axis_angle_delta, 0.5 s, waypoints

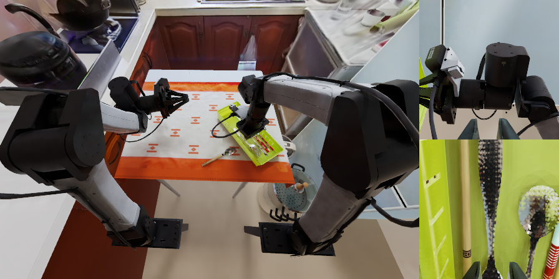R 342 -108 49, -1 -1 -100, 60 -80 0, 16. L 403 132 187, 24 -97 0, 8 3 100, 13. Camera 31 26 558, 49 3 -87, 4 -100 -2

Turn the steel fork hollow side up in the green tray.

right position: -0.4 -0.1 -1.9; rotation: -0.24 0.70 0.68 0.6; gripper: 1.4
left position: -0.8 -0.3 0.9; rotation: 0.22 -0.88 -0.43 4.7; gripper: 1.2
